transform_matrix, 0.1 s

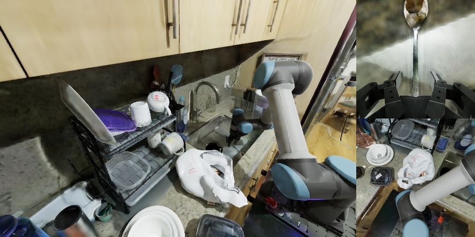R 473 -334 22, -2 1 -100, 43 90 0, 50. Camera 207 602 800, 57 -64 -51, -75 -66 -3
matrix: -0.900 0.435 -0.019 0.473 0.435 0.901 0.009 -0.334 0.021 0.000 -1.000 0.022; gripper: 0.050

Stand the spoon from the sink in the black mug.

gripper: 0.010
